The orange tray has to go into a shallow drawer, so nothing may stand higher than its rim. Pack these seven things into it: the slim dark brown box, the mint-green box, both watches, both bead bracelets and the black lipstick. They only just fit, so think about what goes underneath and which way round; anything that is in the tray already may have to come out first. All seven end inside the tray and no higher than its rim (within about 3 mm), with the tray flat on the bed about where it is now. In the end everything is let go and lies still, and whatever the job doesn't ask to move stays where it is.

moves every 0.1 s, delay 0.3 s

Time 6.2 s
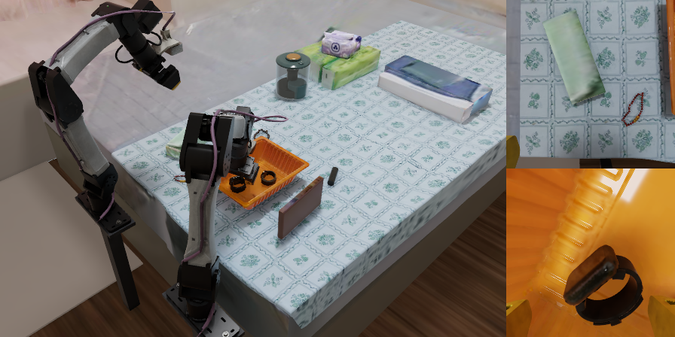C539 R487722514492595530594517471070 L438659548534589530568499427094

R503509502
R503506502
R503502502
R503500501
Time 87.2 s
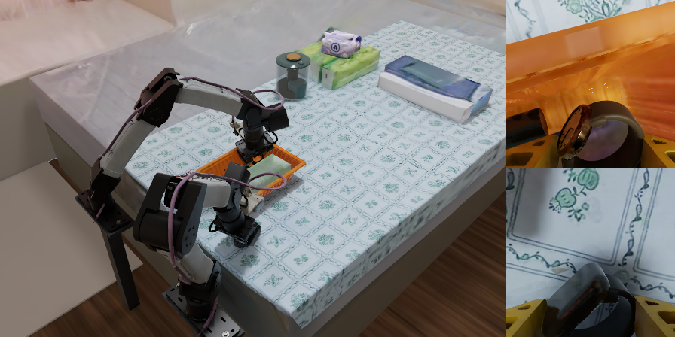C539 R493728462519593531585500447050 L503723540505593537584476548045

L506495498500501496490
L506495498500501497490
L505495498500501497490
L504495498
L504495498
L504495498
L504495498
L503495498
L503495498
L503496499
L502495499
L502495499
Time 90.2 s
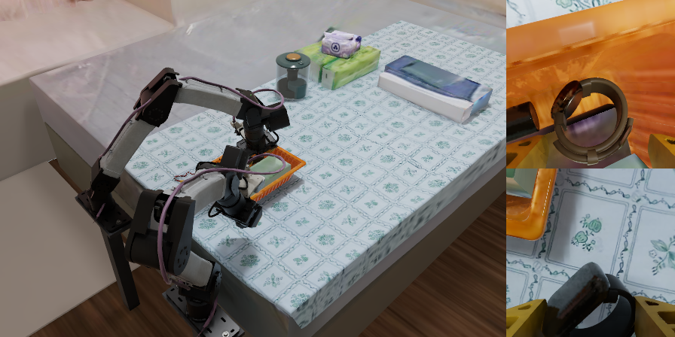C539 R495706467524586545585503448050 L504719539510592538583471547059

R485507508488481502490 L477465503504514500500
R484509512489479502490 L473482505503518505500
R484507517490476502490 L470491506502521508500
R484505525490473502490 L463494505501525510500
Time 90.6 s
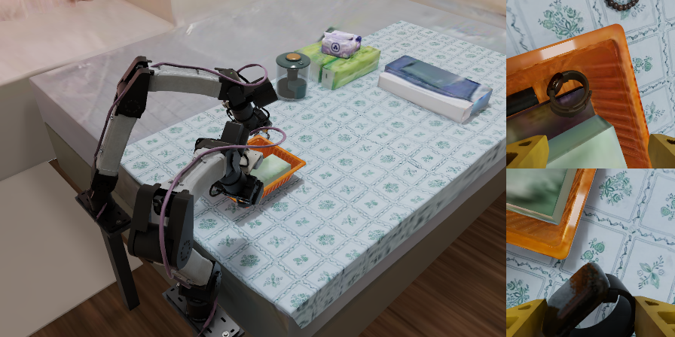C539 R495699471521589542592497461050 L500699539523588542583460538059

R484506527490472502490 L465488504501527509500
R483507525490471502490 L466485503501528508500
R482507523490471502490 L466487502501529509500
R481507522490470502490 L464491501501530509500
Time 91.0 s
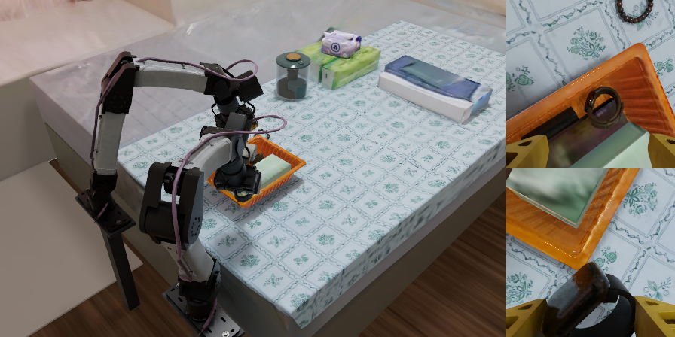C539 R493699479513592538598494481050 L488698541520590539593470522059

R481507521490470503490 L463492501501530509500
R481508519490470504490 L462493500502530509492
R481508518490470504490 L463491500502531508492
R480509516490469505490 L464492500502531507488
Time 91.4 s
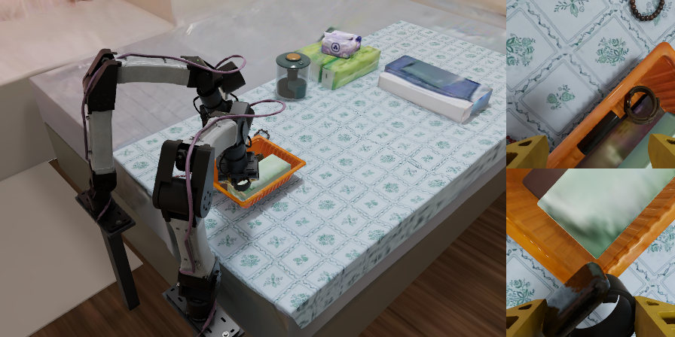C539 R492700489506594533599491508050 L476696543520591535598480498059

R480509514490469505490 L464492501502532506492
R480509513491469506490 L464493500502532506487
R479509511491469507490 L464493499502532505491
R478509510491469507490 L465493499502533505487
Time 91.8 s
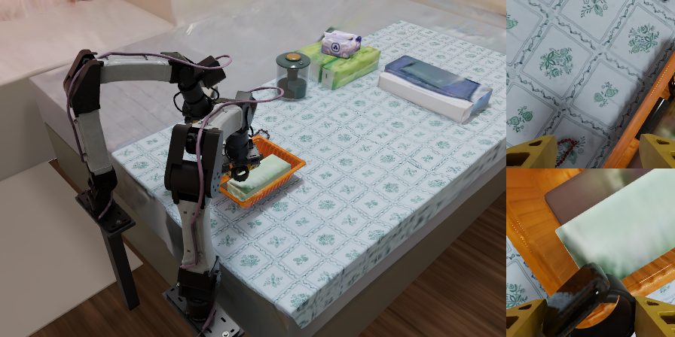C539 R490700498498596529594492534050 L463695545520593532596489472045

R478510509490469508490 L465493499502533505491
R478510508490469508490 L466493499502533505487
R478511507489469508490 L466494498501534504492
R477510506489469508490 L479495496501526502500
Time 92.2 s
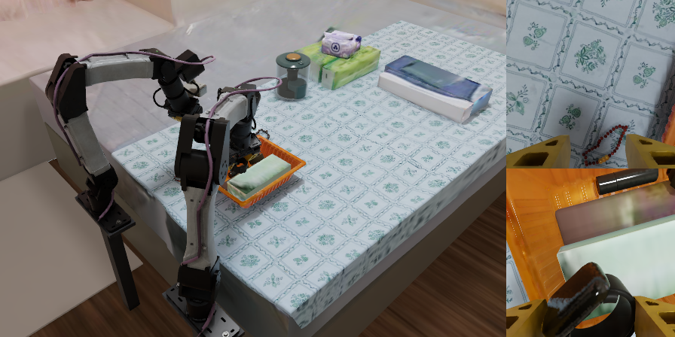C539 R489700506490597524581494558050 L450693547521594528586497449028

R476510505488469509490 L492497494500519500500
R475511509489477509490 L503498493500512498500
R475512513489484508490 L505498494499508497500
R475521508488491508490 L505498495499505496500
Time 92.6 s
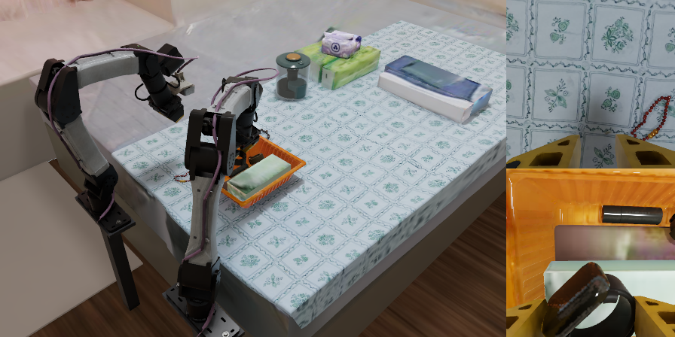C539 R488700515484597517562496579050 L440692548520595525573503431020

R476529502486495508490 L505498495499504496500
R480537490484497508490 L505497496499503496500
R483539486484498507490 L504497496500503496500
R485530485487499507490 L505497496500503496500
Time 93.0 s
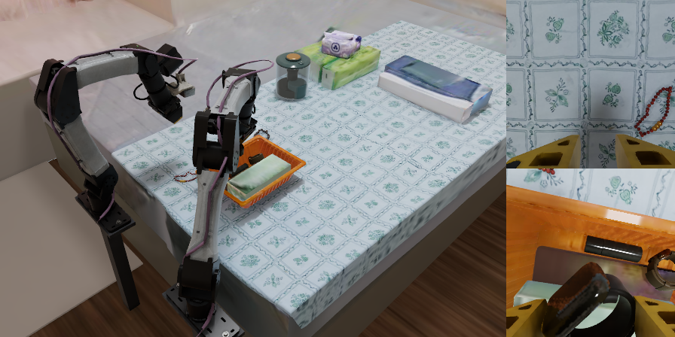C539 R485703524481597513552498585050 L440692548521595524570503428020

R486528483489499506490 L505497497500503496500
R487528481490499506490 L505497497500503496500
R488525482491499506490 L505497497500503496500
R489517484494499505490 L505497497500502496500
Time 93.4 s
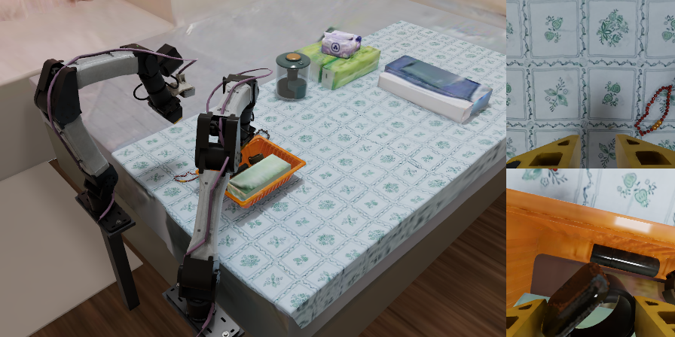C539 R485710524480598507552505585050 L440692547520595524569503428020

R491511486496499505490 L505497497500502496500
R491509484496499505490 L505497497500502496500
R491502486497499505490 L505497497500502496500
R491499487498499505490 L505497497500502496500
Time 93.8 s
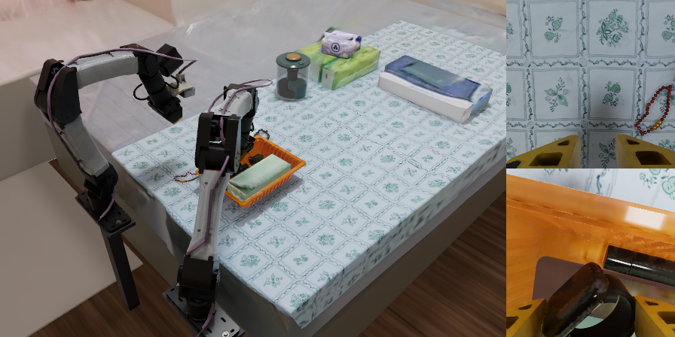C539 R484718521479598501551510585049 L440692547520595523569503428020

R491500488498499505490 L505496497500502496500
R492503486497499505490 L504496499500502496500
R492503486497500505490 L504497500500502497500
R492500487497500505490 L503498501
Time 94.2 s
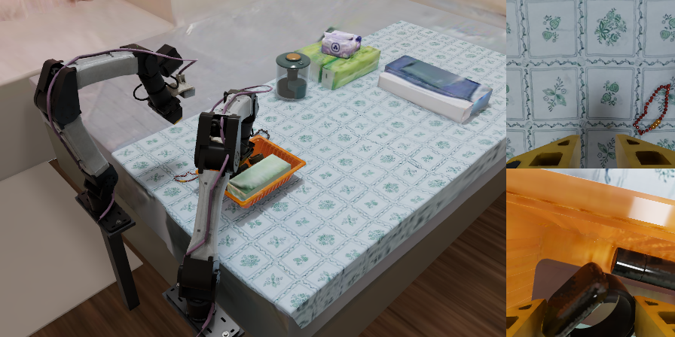C539 R484720520479598501551510586049 L440692547522595523569502427020

R492497488497500505490 L502499501
R492495489497500505490 L502499502
R492495488497500505490 L502499502
R492495488496500505490 L502499502
